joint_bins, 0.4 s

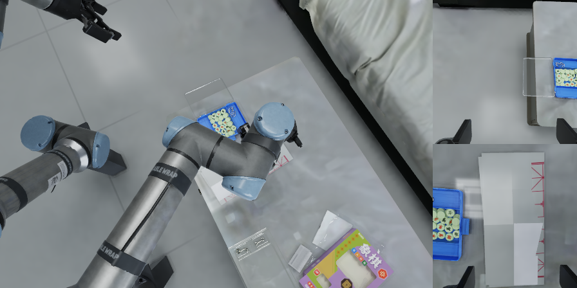R joints -55 -106 -88 -77 90 32, 566 -73 217, -1 0 -100, 5 -100 0, 87. L joints -43 -53 -110 -86 70 41, 370 371 423, 48 1 -88, 3 -100 1, 88. Camera 393 -162 984, 11 21 -97, 88 -47 0

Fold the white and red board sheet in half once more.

128 128 129 126 128 128 254 128 128 128 128 128 128 255
